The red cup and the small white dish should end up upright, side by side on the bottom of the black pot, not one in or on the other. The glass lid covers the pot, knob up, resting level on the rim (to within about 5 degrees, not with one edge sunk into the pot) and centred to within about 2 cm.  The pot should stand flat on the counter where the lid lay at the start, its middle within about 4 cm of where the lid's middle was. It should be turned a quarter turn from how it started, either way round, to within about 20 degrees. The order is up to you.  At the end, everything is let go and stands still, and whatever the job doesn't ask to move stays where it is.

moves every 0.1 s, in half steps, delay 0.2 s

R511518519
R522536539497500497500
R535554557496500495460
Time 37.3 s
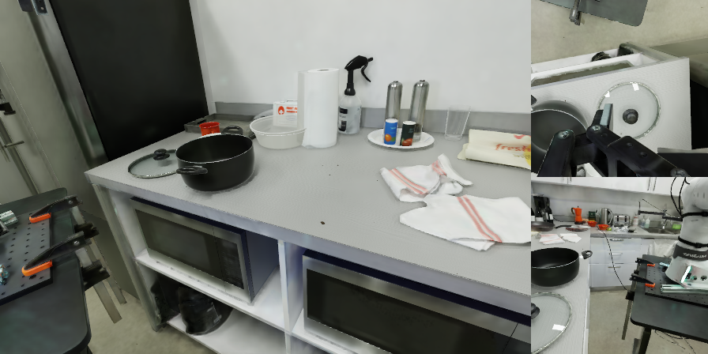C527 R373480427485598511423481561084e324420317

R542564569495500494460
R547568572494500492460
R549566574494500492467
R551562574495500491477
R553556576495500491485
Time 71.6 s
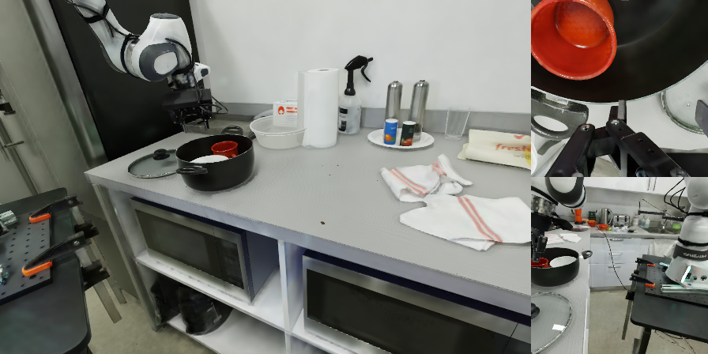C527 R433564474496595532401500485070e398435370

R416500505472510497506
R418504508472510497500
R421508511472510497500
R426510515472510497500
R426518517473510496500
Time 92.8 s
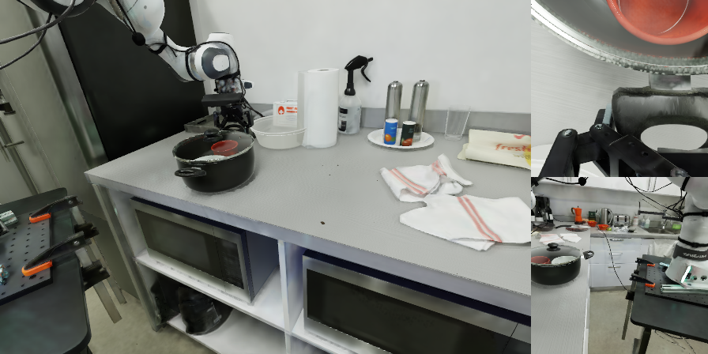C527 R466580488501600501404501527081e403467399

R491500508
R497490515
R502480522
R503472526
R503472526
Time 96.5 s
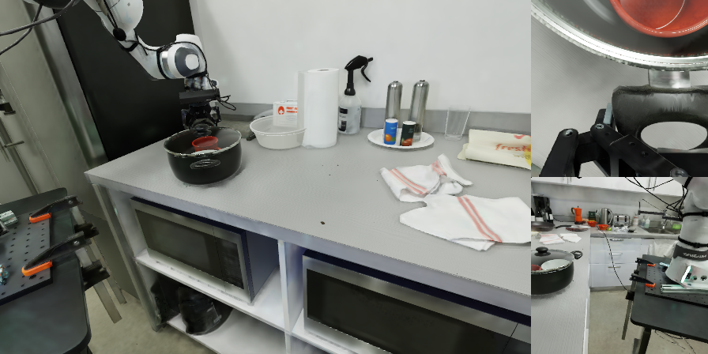C527 R432579504499600500403499475080e394461404

R408490493500460497490
R404490491500458497490
R400490489500456497490
R406490487500458497490
R402488485500458497490
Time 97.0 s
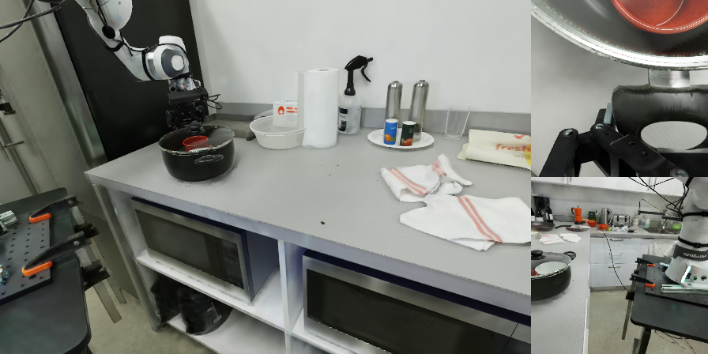C527 R416579507498600500411499455080e390458405

R399488482500456497490
R404490478500458497490
R400490477500458497490
R397490474500456497490
R402490473500458497490
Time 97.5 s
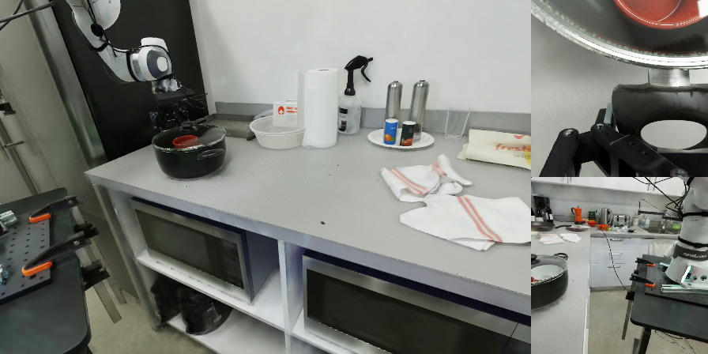C527 R400579508498600500422498437080e387455406

R399488470500458497490
R398488465502456496490
R402488464502458496490
R400490458502456496490
R400488455502456496490
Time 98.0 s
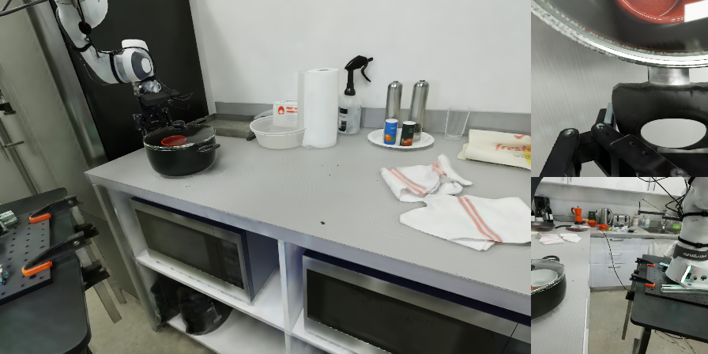C527 R383579507498600499438498422079e383452406

R405488454502458496490
R404488450502456496490
R403488446502456496490
R410488445502456496490
R424488446503462497490
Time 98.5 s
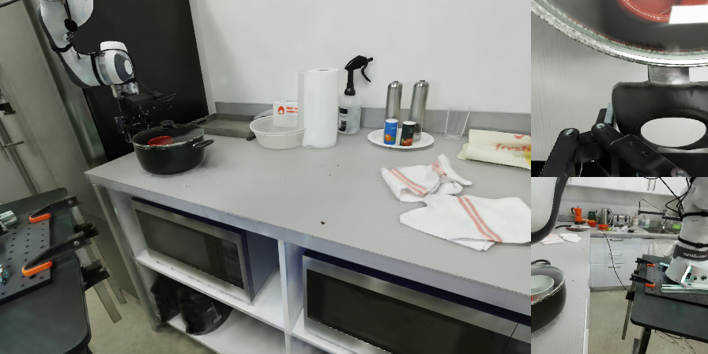C527 R366579503498600499457498410079e379449406

R438488450503466497490
R456492456503474497490
R468498462502478496490
R479502465502484496490
R484504472503486497490
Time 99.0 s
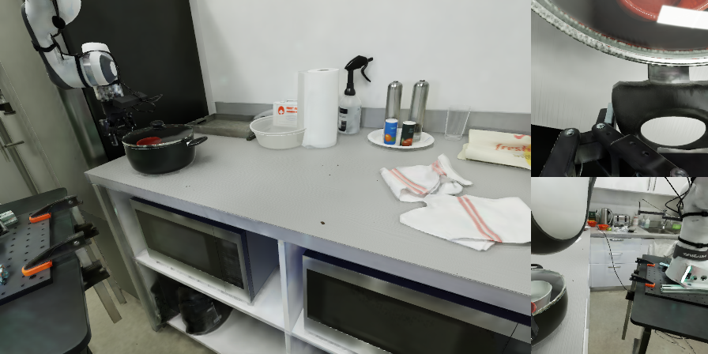C527 R356579499499600499470498405078e376447405

R485506473503488497490
R487508475503488497490
R488506476503488497514
R489506478503490497506
R491504479503490497506
